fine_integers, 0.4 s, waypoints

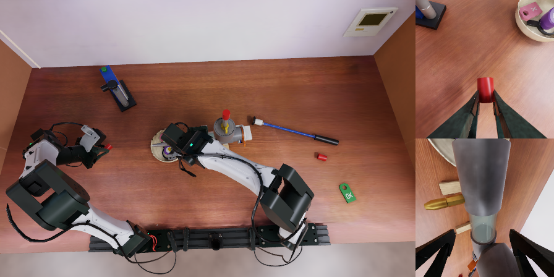R 321 33 120, 50 -12 -86, 87 10 49, 75. L 326 404 60, 37 -48 -80, -71 -70 9, 21. Camera 37 15 903, 35 0 -94, -4 -100 -1
32103,3309,11951,18150,19363,3603,7547,32640,40356,5984,25099,-10034,7812,2131

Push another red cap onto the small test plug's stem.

32203,3184,11899,18101,19265,3602,7567,32619,29447,7909,19886,-16332,6582,1010
